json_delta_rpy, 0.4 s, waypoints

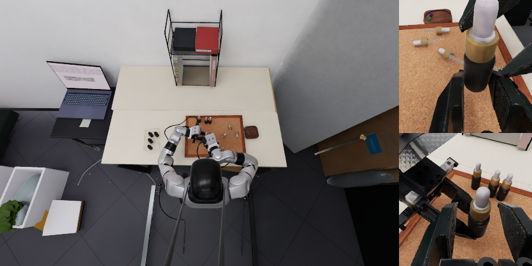R 296 -5 151, 85 34 -40, 39 -92 5, 40. L 303 -2 107, -8 -92 -37, -100 8 1, 22. Camera -28 23 1045, 36 2 -93, 1 -100 -1

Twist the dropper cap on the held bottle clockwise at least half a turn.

{"right": {"position": {"x": -30.4, "y": -16.5, "z": 3.6}, "rotation": {"roll": -1.0, "pitch": -2.2, "yaw": 1.1}, "grip": 0.52}, "left": {"position": {"x": 9.9, "y": 1.3, "z": -6.0}, "rotation": {"roll": 0.2, "pitch": 0.3, "yaw": 6.3}, "grip": 0.00}}
